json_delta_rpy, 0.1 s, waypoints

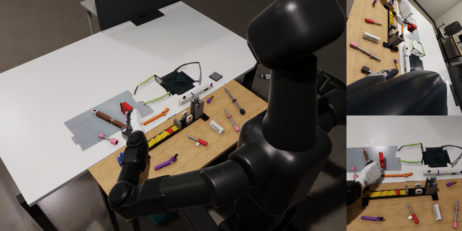R 371 -316 199, 46 75 -47, 74 -3 68, 21, tips -31 87 169, -32 132 176, -33 99 117, -52 101 114, -69 103 109. L 569 196 30, 81 31 -50, 37 -93 3, 30, tips -7 86 173, -7 137 185, 6 98 122, 25 101 123, 44 103 122. Camera -267 552 1054, 55 -39 -74, -58 -81 0

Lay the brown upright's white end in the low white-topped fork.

{"right": {"position": {"x": 0.3, "y": 1.0, "z": 1.2}, "rotation": {"roll": -0.6, "pitch": -0.3, "yaw": -0.1}, "grip": 0.27, "thumb": {"thumb_x": 0.0, "thumb_y": 0.7, "thumb_z": -0.2}, "index": {"index_x": 0.0, "index_y": -0.6, "index_z": -0.2}}, "left": {"position": {"x": 10.2, "y": 6.5, "z": -8.8}, "rotation": {"roll": -0.5, "pitch": 0.3, "yaw": 0.4}, "grip": 0.37, "thumb": {"thumb_x": 0.0, "thumb_y": 0.3, "thumb_z": -0.1}, "index": {"index_x": 0.0, "index_y": -0.1, "index_z": 0.0}}}
